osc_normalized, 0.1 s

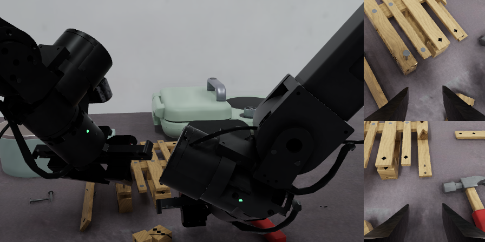R 211 -45 47, 82 4 -57, 4 -100 -1, 36. L 235 91 83, 49 -39 -78, -47 -87 14, 36. Camera -227 59 315, 94 -13 -30, -13 -99 0

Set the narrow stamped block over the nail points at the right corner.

[0.000, 0.000, 0.000, 0.000, 0.000, 0.000, 0.19, -0.045, 0.004, -0.018, -0.030, -0.047, -0.102, 0.17]
